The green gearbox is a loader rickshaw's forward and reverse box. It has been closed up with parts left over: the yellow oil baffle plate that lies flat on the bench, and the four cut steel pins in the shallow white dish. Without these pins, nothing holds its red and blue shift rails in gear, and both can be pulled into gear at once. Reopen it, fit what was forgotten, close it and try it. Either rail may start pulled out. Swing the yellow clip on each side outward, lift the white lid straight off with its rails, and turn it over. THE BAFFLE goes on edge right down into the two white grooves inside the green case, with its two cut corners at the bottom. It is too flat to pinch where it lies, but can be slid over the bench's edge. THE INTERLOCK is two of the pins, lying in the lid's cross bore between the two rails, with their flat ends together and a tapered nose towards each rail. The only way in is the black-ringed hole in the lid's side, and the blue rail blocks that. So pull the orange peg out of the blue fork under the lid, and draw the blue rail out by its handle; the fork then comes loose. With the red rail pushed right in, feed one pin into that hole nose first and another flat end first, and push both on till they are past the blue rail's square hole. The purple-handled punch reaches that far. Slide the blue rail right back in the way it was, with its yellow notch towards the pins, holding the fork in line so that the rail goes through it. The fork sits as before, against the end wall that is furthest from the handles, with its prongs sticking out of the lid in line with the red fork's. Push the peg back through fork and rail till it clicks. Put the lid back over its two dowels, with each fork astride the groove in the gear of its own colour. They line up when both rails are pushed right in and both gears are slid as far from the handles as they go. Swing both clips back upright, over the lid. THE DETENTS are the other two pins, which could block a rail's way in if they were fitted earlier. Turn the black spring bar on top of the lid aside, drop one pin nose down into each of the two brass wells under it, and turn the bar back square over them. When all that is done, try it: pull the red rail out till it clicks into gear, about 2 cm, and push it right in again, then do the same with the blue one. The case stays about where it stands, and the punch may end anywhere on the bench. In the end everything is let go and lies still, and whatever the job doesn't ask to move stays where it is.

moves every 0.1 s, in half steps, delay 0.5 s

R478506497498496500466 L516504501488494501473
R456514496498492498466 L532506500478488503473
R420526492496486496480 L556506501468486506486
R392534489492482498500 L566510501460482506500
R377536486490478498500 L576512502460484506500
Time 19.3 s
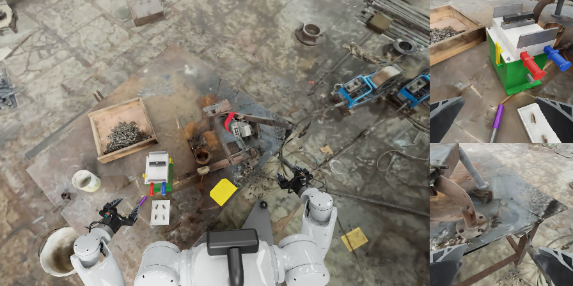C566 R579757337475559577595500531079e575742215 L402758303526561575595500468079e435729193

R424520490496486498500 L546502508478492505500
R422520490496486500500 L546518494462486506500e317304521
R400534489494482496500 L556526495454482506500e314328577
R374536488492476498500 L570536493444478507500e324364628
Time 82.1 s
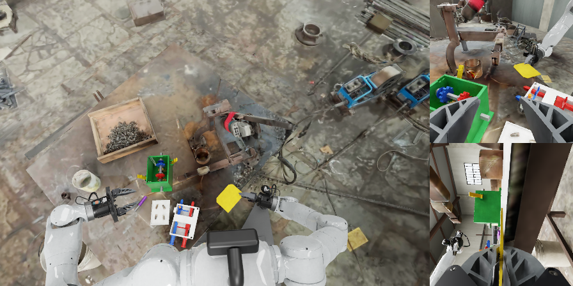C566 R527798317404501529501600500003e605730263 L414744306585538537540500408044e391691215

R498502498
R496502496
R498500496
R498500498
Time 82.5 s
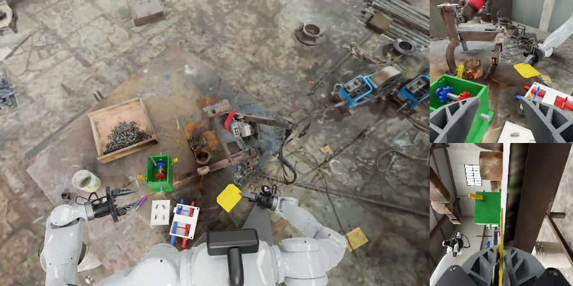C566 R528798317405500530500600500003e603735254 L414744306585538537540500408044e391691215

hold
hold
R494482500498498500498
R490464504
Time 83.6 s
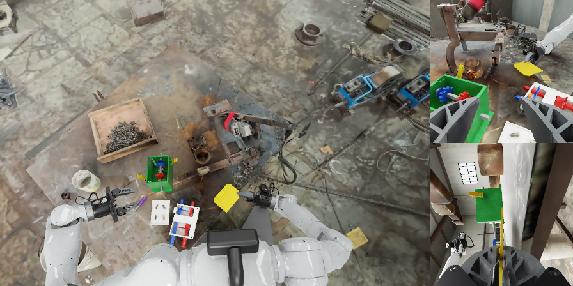C566 R522791315403504523500599486003e606732253 L414744306585538537540500408044e391691215

R406418460473486477498
R406412464481494471498
R403414467488498465498
R395422477490502457498 L504502494498496510481
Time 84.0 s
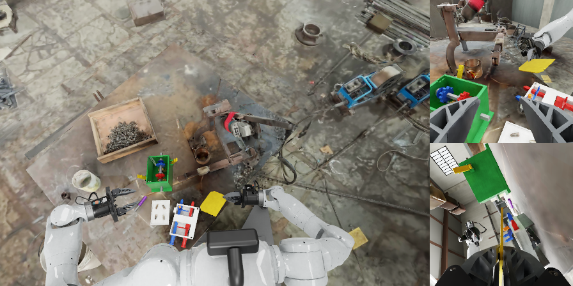C566 R501776307400506500505584446003e608729258 L414744306585538537540500408044e391691215

R385430485490504451498 L508502490493494522481
R376446496490504447498e349556603 L519496481488488537491
R370460506491506441498e298536621 L525494477486484551500
R365474520491508443498 L531490471485486557500e550514426
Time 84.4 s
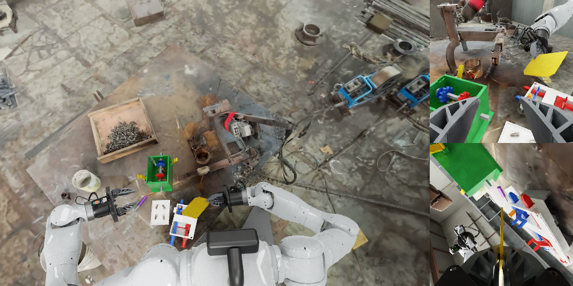C566 R482763301405531494526569432003e606725269 L414744306585538537540500408044e392691213

R371492528493506444498 L533490472485486557500e545520442
R394502531496508450498e311424569 L533486484492488546500
R415502528498506456498e338424532 L527490485492492538500
R441504515495504470498 L517496487493494526500e510518492
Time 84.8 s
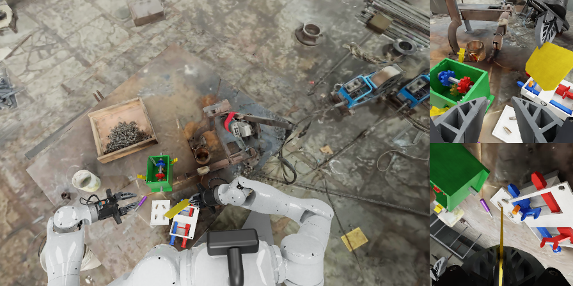C566 R460757301427568495547544424003e583728286 L415746302567563539549503413026e397691204

R461500514501504482498 L512496491495498516500e508532500
R484502509500502492498 L510496500
R494498504 L506498502
hold
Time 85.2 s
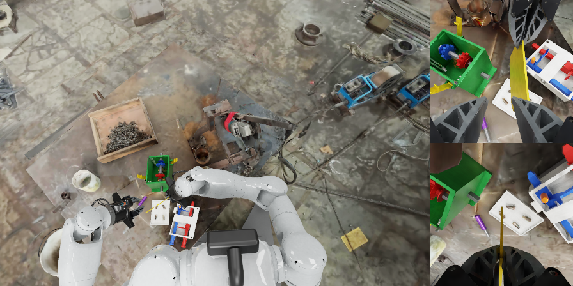C566 R441757305454589493555522419003e549721302 L419745298539584538555512417026e403693195

hold
hold
hold
hold
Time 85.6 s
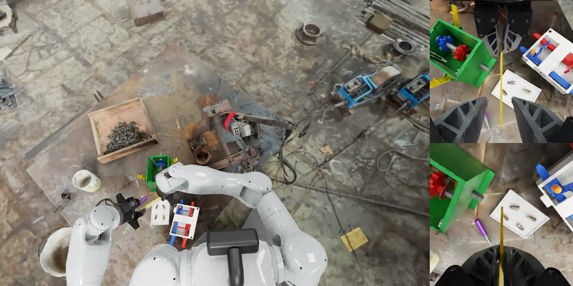C566 R434758307465593492555514418003e535713304 L421745296529589535555515418026e404695195

hold
L508512504
L512524511
L517532513500500498500
L517536513e500524510
L517538513500500498500e499526512
L519534517
L513530513502500498500
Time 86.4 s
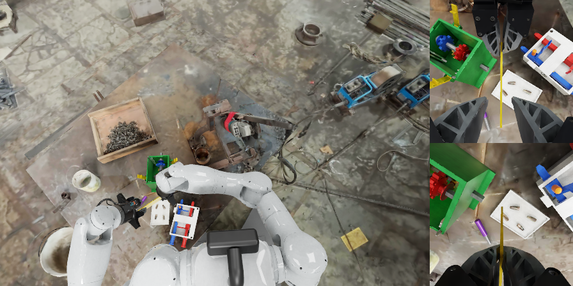C566 R434757307465593492555514418003e535713304 L422747297529589536555515418026e404696195

L510524508
L504514504
L500504502
L498500502500500500494
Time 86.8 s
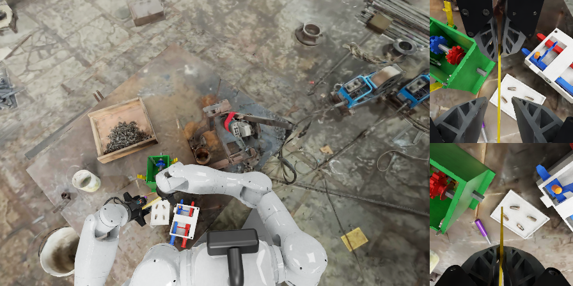C566 R434757307465593492555514418003e535713304 L425755301530588536556515418026e403699197

L498500502500500500494
L498500502500500500489
L498500502500500500489
L498500502500500500491
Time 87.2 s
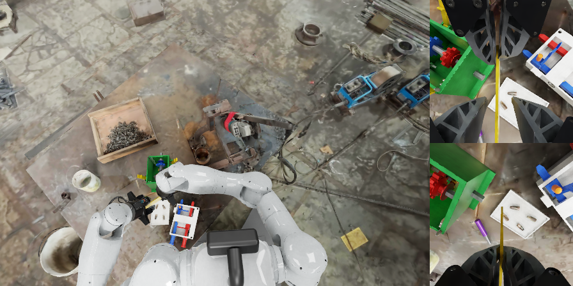C566 R434757307465593492555514418003e535713304 L427758301531588537555515418026e403699198

L500500500500500500493
L500500500500500498495
hold
hold
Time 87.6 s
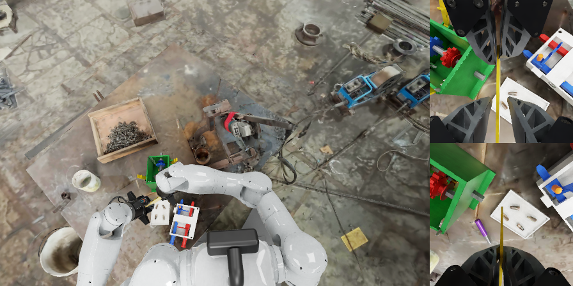C566 R434757307465593492555514418003e535713304 L427758302531588537555515418014e403699199

hold
L502500498500500500504
hold
hold
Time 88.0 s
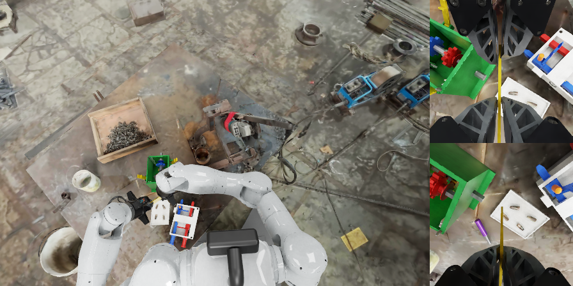C566 R434757307465593492555514418003e535713304 L426758302531588537555515418003e402699199

hold
R500500500500500500518
R500502500500500500518
R500502500500500500513
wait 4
R508480500
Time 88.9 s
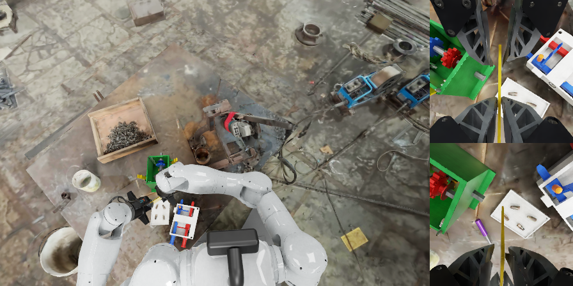C566 R434757307464593492555514418019e535713304 L427758302531588537555515418003e402699199

R516460503
R522452505517482515500
R528456503533462530500
R530472495538454538500
R528484491540452540500
R531496489540448536500 L495486518493498488500
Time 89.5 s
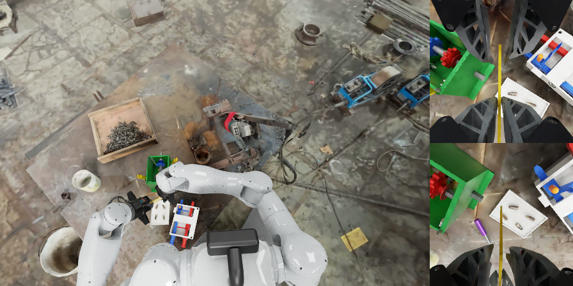C566 R435755307465593492555514418020e537713305 L427758302531588537555515418003e402699199

R530502493541446532500 L492472536487496475500
R530512501539442520500 L479446571480492457500
R532522508540440510500 L476430589473488443500
R535532516542440494500 L473436613474470449500
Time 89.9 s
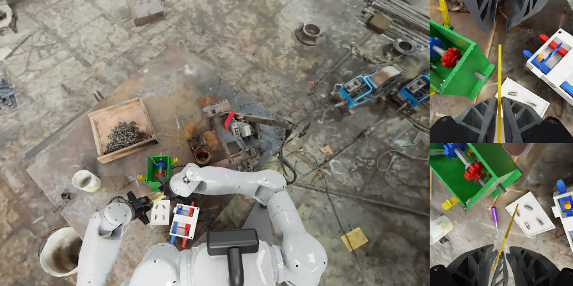C566 R440746307442581502569551448020e553716306 L427758302531588537555515418003e401699201

R543544520543442480500 L484452621474454455500
R562540511549444480500 L502480622477440473500
R580536500553446484500 L510500621478430489500
R599534485553446488500 L516504595480430505500
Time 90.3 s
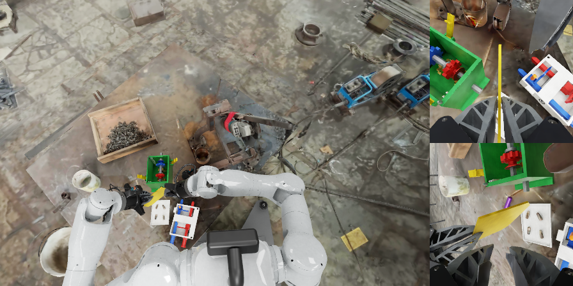C566 R445747306428569494570572500020e568717305 L426748313557578525558483421003e393696215

R607530477553446490500 L508504582479428521500
R613530471553446490500 L484496545476438545500e494448544
R614528467552448492500 L459492510471444565500e496440550
R598526469542456494500 L451496482471456571500e498444548
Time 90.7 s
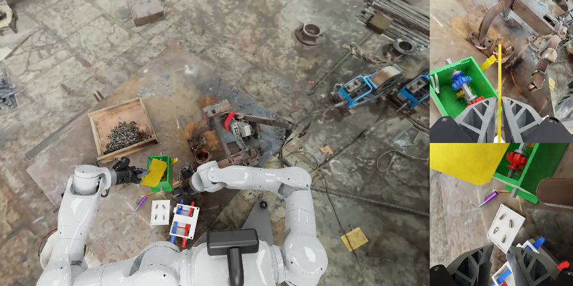C566 R458756307441580493566553553020e575710307 L426742338561569540578456456003e387689233

R584524470532464496500e574454465 L448500461471468573500e502444548
R557514481522478497500e549450482 L462520464477480557500e502456540
R539508490514486497500 L477536475486490535500e503470528
R516502497508492498500 L498538490496500510500
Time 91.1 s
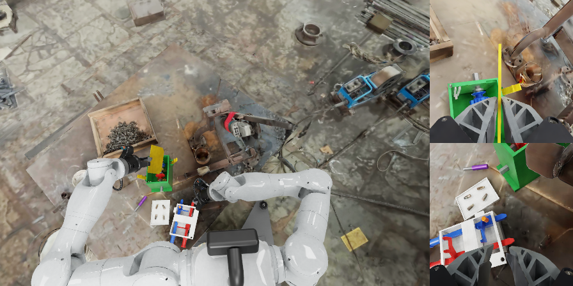C566 R480762303446584505538519591020e591704303 L424741349534579550594467488003e386683239

R506502500 L500534496
Re498482508 L500516500
Re498482508 L500504500
hold
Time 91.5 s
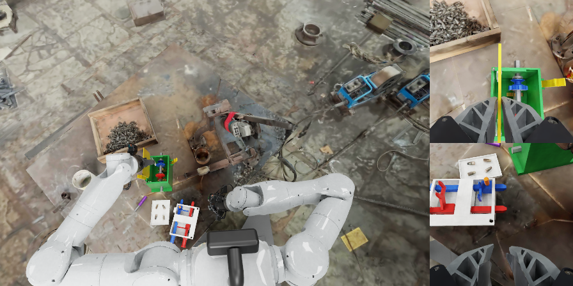C566 R492765299446584510520501598020e603698297 L417745344498591541600500505003e386677245

hold
hold
hold
hold
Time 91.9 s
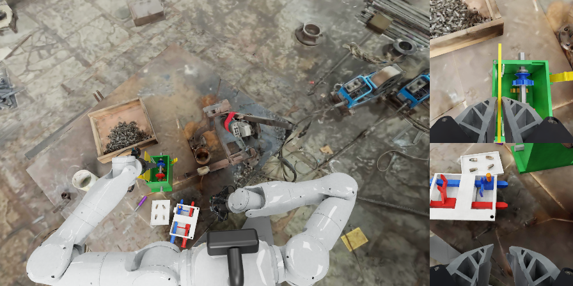C566 R493765299447584510519500598020e604696297 L417750343498591540600500505003e386676246

Le502472506
Le508442510
L494496500e511430513
L494498500e515432513
L494500500e519434515
L494500498e523434517
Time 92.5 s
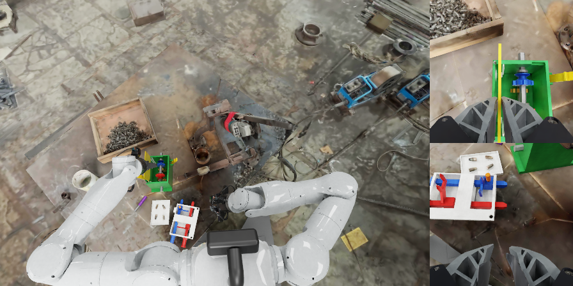C566 R493765299447584511519500598020e604695298 L417750344498591541600500504003e387673247

L494500498e527436519
L496500498e529438521
Le533442522
L496500498
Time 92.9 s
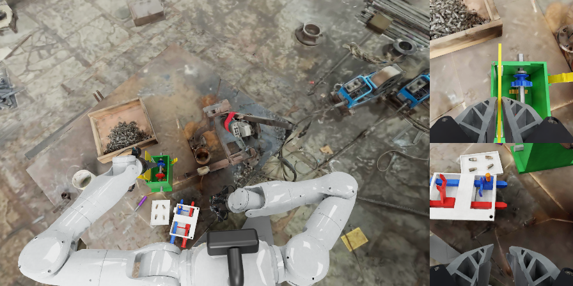C566 R493765299447584511519500598020e604695298 L417750344498591541600500504003e390660250

L496502498
hold
hold
hold
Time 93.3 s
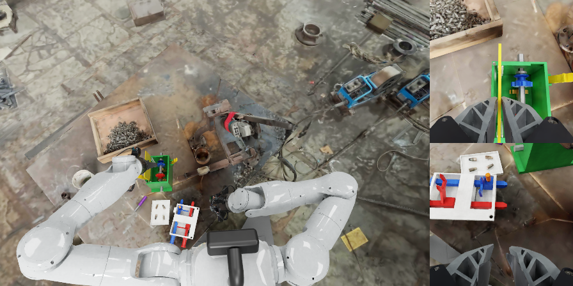C566 R493765299447584511519500598020e604695298 L417749344498591541600500504003e394649253

L502502498
L502504496
L504508494
L504510494
L502508496
L502506496
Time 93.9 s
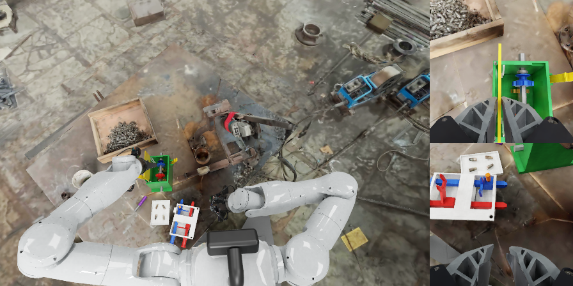C566 R493765299447584511519500598020e604695298 L417750344498591541600500504003e396646255

L502508498
L500510498
L500508498
L500506500
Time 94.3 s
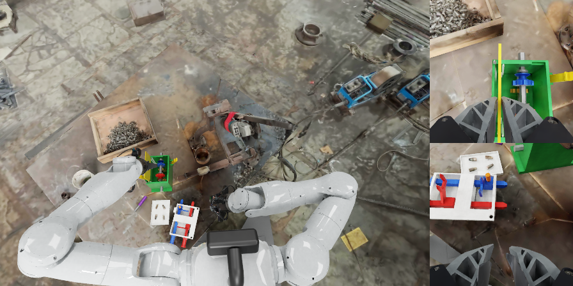C566 R493765299447584511519500598020e604695298 L417751343498591541600500505003e396646255

L500508500
L498510500
L498506500
L498502498
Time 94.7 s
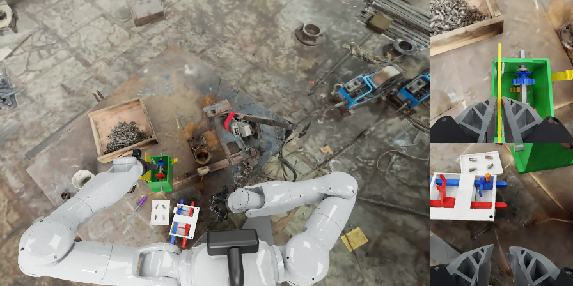C566 R493765299447584511519500598020e604695298 L417752343498591541600500505003e396647256

L498502494
L500502492
L500502490
L500506492
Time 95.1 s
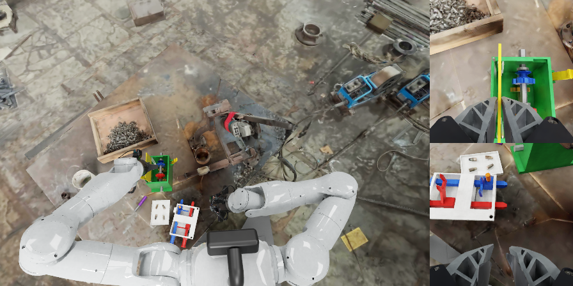C566 R493765299447584511519500598020e604695298 L417753343498591540600500504003e396647256

L500510494
L500512494
L500512494
L498514494
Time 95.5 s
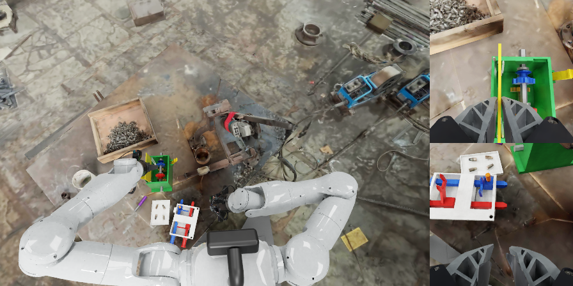C566 R493765299447584511519500598020e604695298 L417753342498591541600500505003e395647256

L498512496
L498512496
L498512498494500500500
L498512500494500500500
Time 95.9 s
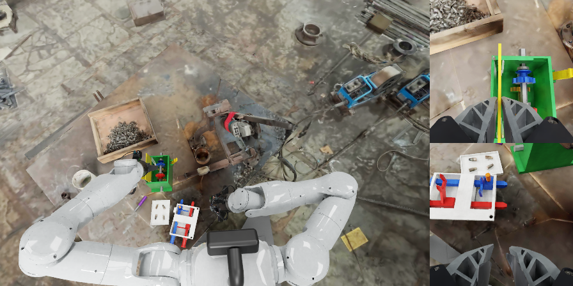C566 R493765299447584511519500598020e604695298 L417754342498591542600500504003e395648256

L498512500494500500500
L498510500494500500500
L498508500
L498508500496500502500
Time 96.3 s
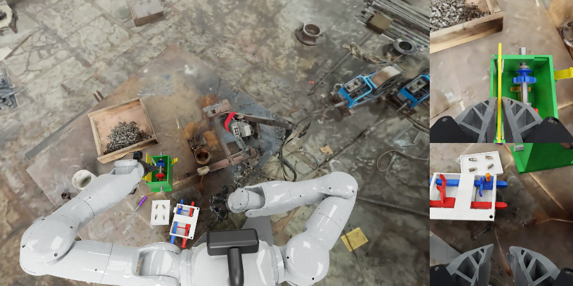C566 R493765299447584511519500598020e604695298 L417756343498591540600500504003e395648257

L500510500
L498510500496500500500
L498510502494500500500
L498508502
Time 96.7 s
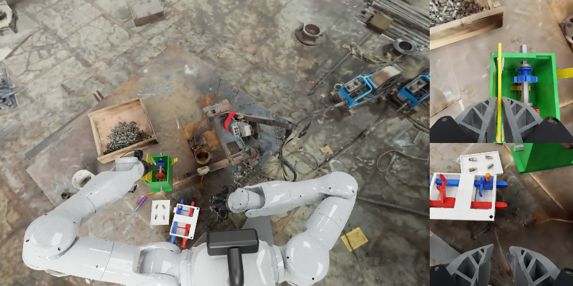C566 R493765299447584511519500598020e604695298 L417757343499593538600500504003e396649260

L498504500
hold
hold
hold
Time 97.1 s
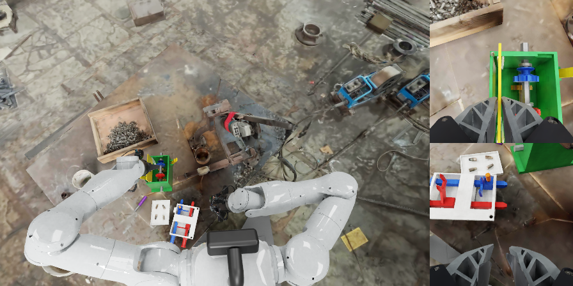C566 R493765299447584511519500598020e604695298 L417759343499594535600500504003e396649261

L498512500
L498524500
L498534498
L498538498
L498538498
L498538498
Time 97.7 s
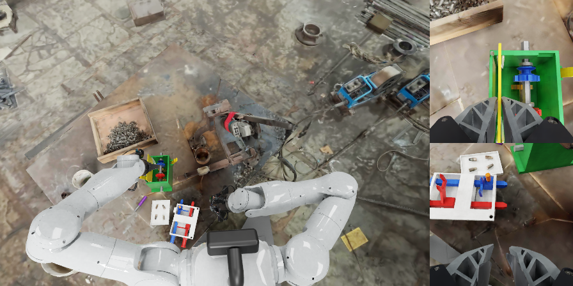C566 R493765299447584511519500598020e604695298 L417760343499594534600500504003e397649263

L498530498
L498524498
L498518498
L498516498
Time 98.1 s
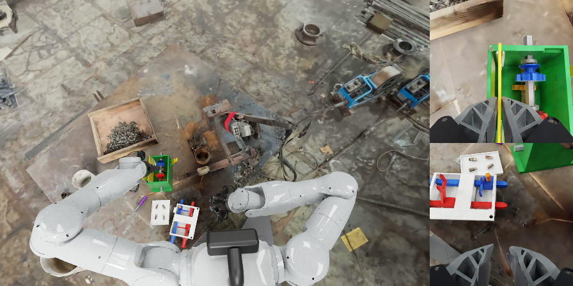C566 R493765299447584511519500598020e604695298 L417766344499594535600500504003e397651266

L498510498
L498504498
L498504496
L498504496
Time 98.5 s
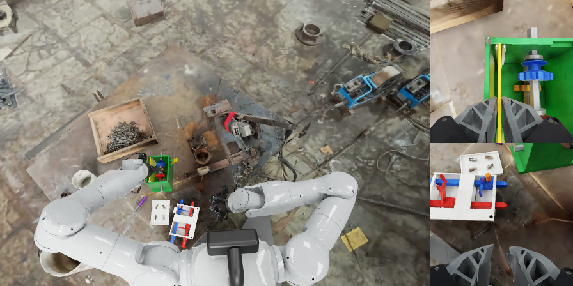C566 R493765299447584511519500598020e604695298 L417772344499594534600500504003e397654269

L498504496
L498504496
L498504498
L498504498
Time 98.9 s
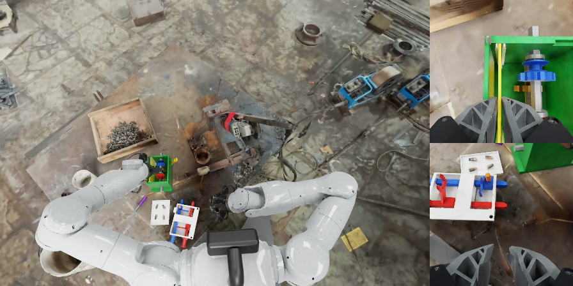C566 R493765299447584511519500598020e604695298 L417773344499594534600500504003e397654270

L498504496500500500514
L498504496500500500507
hold
L496502498
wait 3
L498480500
L498460500
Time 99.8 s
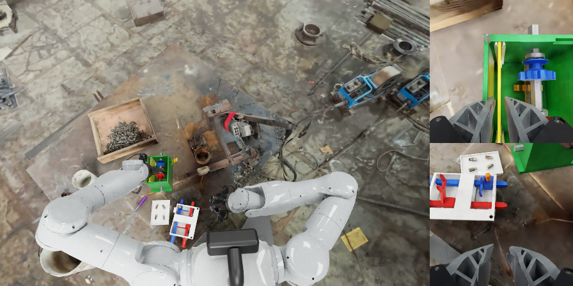C566 R493765299447584511519500598020e604695298 L417773344499594535600500504009e397654269

L506440502502516494508
L512432501504532490508
L516460495507550484500
L525490487509566478500
L526502455511566480500
L535494434515566483500
